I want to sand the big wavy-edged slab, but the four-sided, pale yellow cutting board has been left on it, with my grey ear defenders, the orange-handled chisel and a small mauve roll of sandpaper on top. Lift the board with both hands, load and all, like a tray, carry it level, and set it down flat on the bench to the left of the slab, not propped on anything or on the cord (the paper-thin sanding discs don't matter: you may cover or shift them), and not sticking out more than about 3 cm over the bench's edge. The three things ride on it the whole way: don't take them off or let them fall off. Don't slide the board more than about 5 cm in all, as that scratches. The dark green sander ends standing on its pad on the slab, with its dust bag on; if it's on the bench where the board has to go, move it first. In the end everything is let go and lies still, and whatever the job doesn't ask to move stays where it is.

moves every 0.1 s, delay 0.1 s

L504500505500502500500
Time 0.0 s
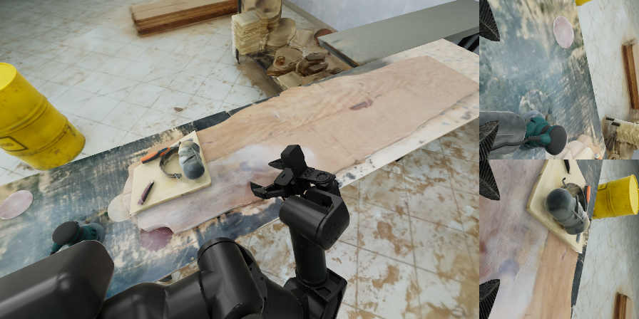C556 R513647335438558553566501575095e544659244 L318650240495559581600500505095e370660159

L508501510500504500500
L518501522499511500500
L525501532499515500500e481489497
L533501541499519501500e474486500
L536503543497521501500
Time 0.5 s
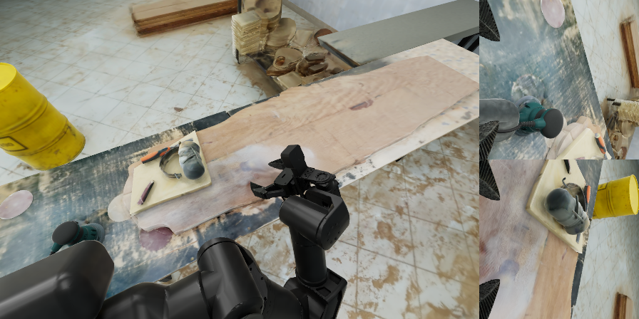C556 R513647335438558553566501575095e544659244 L327650252511560580599500486095e364658161

L539504546498523501500
L538504547498523501500
L534512543498521500500
L530518539498519500500
L522522528499513499500
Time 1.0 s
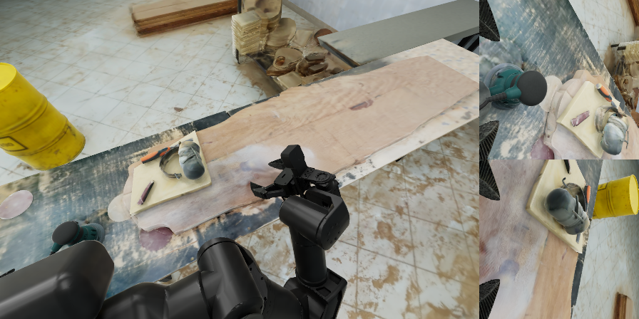C556 R513647335438558553566501575095e544659244 L345655274538563568587501451095e351654168

L515523519499508500500e496499504
L508518511499503500500e500500499
L505513505
L503507502
L501503500
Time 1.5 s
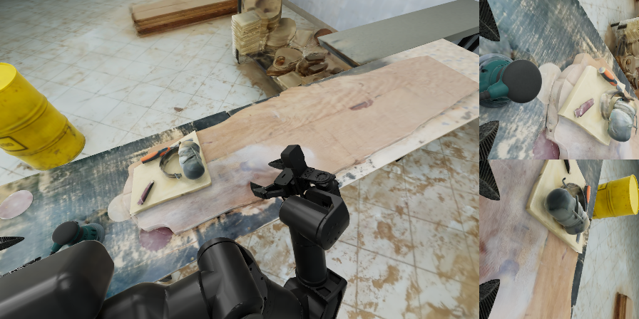C556 R513647335438558553566501575095e544659244 L349662280542563565583501445095e348654171

hold
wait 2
L502505503
L503508505
L508516511
L511522516
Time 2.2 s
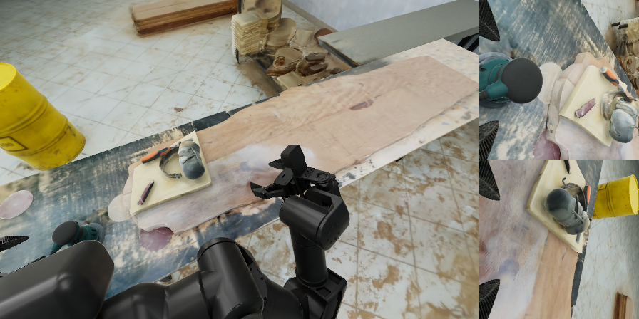C556 R513647335438558553566501575095e544659244 L350665282542563565584501445095e349655171

L515526519
L515526520
L514522519
L513518516
L509511512
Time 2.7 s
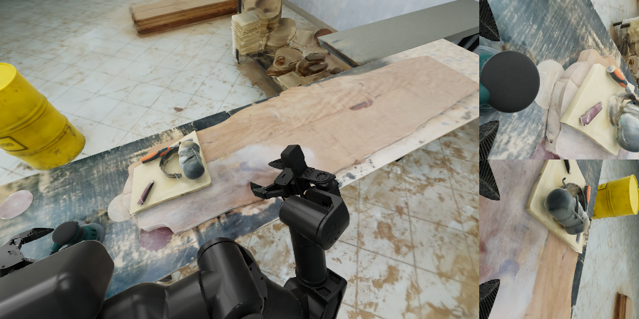C556 R513647335438558553566501575095e544659244 L356677291542563565584501445095e351658175

L506507508
L502503504501500500460
L501501502500500499460
L500501500500500499460
L500500500500500500460
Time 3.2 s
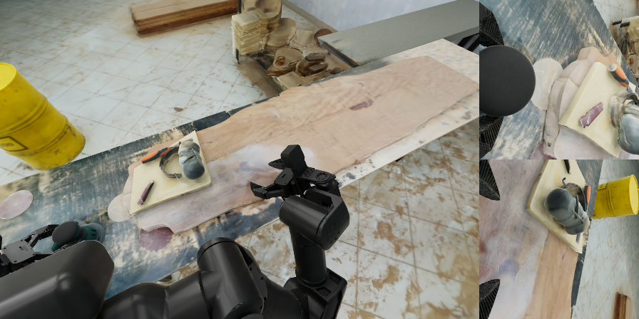C556 R513647335438558553566501575095e544659244 L358679293543563565584500445072e351659176

L500500500500500500460
L500500500500500500460
L500500500500500500460
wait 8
L501497500
L501493500
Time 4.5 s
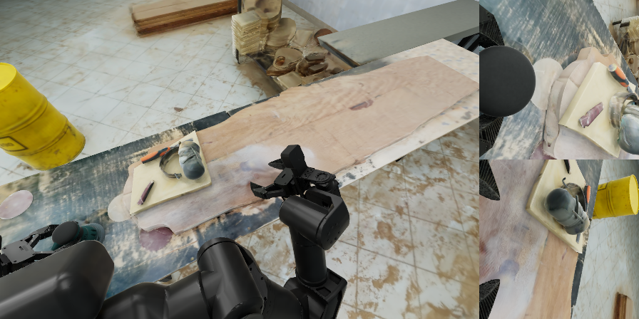C556 R513647335438558553566501575095e544659244 L358679293542563565584500445072e351659177

L504485500
L506477500
L511465502503503501490
L512458502503504502490
L525461500503508502490
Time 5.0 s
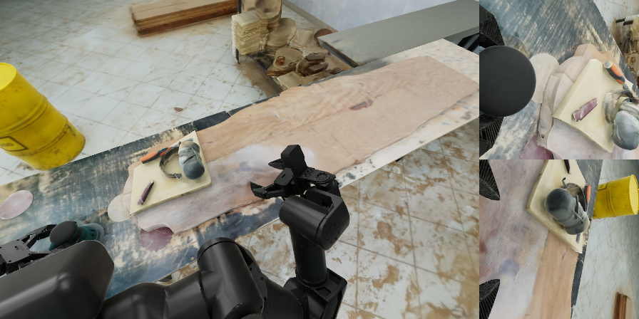C556 R513647335438558553566501575095e544659244 L362671292545564563583496445072e348658180

L535466499504511503490
L546478496503513502490
L548487495503514501490
L549492496502514501490
L550493497502513501490
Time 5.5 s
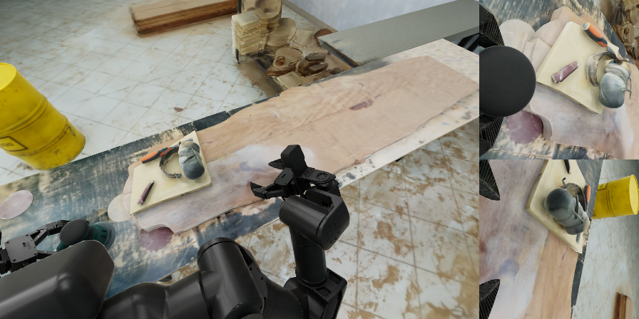C556 R513647335438558553566501575095e544659244 L380663289555563555572498431072e344657187

L551492500503513501490
L550493502503514501490
L550493507503514501490
L549493510502513501490
L549493515503513500490
